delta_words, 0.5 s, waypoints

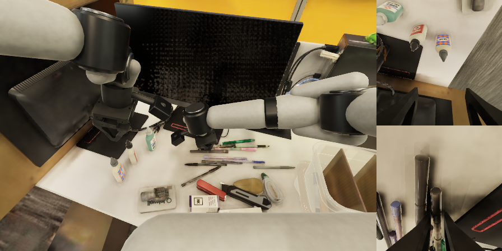R 73 528 407, 25 97 4, -13 -1 99, 14. L -164 319 299, -26 97 1, -3 0 -100, 55. Base. Camera 538, 0 72 69, 100 0 0

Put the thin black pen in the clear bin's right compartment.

R cw 1 close 14 L right 0 tipaway 0 open 1 B500500500
